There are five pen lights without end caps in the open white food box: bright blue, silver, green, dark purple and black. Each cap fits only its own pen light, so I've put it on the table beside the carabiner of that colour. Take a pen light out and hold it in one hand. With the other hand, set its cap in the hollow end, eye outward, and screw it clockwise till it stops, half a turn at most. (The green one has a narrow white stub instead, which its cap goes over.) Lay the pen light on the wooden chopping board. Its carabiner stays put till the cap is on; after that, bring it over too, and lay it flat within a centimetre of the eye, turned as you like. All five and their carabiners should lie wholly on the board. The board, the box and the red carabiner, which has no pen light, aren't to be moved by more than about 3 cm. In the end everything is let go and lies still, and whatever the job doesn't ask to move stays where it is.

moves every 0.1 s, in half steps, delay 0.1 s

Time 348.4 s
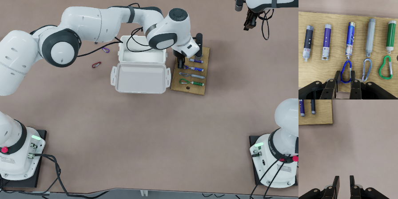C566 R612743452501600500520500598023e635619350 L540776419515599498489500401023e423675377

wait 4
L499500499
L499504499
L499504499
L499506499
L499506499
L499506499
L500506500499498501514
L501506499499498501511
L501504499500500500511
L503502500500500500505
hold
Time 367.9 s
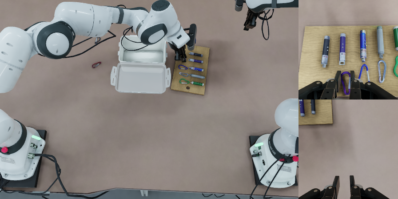C566 R612743452501600500520500598023e635619350 L544774427537593492480499402022e417677383

L509486510
L505492506
hold
hold
L499502496
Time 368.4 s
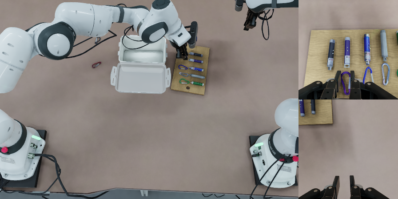C566 R612743452501600500520500598023e635619350 L545772429538592493480501402022e417677383

L499500496
L499498496
L499496496
L499496496
L499498496
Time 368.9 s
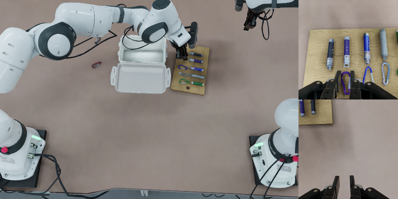C566 R612743452501600500520500598023e635619350 L545773429538592493480501402022e418678383

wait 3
L500502500
L504506499
L506508498
L509510498
L508508501
L508506501
L507504502
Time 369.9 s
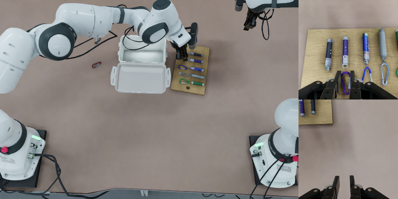C566 R612743452501600500520500598023e635619350 L545773429537592492479500402022e418678383

L506502500
L506502500
L506502500
L504502499
hold
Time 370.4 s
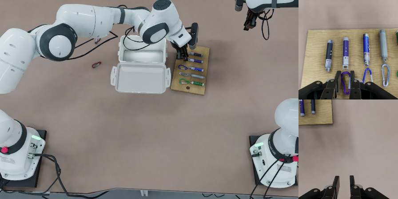C566 R612743452501600500520500598023e635619350 L546774429538592492479500402022e418679382

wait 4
L499502501
L499506501
L499508501
L499508501
L499508501
